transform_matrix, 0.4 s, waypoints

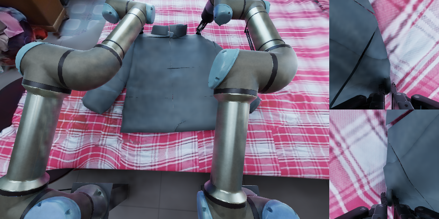R 932 -195 37, 18 19 -97, -83 55 -5, 9. L 932 166 35, 19 -18 -96, 81 58 5, 10. Camera 127 10 695, 39 0 -92, 2 -100 1
right matrix: -0.527 -0.831 0.178 0.932 -0.810 0.555 0.188 -0.195 -0.255 -0.045 -0.966 0.037; gripper: 0.009
left matrix: -0.555 0.810 0.189 0.932 0.790 0.585 -0.184 0.166 -0.259 0.047 -0.965 0.035; gripper: 0.010

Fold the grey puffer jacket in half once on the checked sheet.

right matrix: -0.530 -0.829 0.178 0.932 -0.810 0.557 0.185 -0.195 -0.253 -0.046 -0.966 0.035; gripper: 0.000
left matrix: -0.564 0.803 0.194 0.932 0.783 0.594 -0.182 0.167 -0.262 0.050 -0.964 0.038; gripper: 0.000
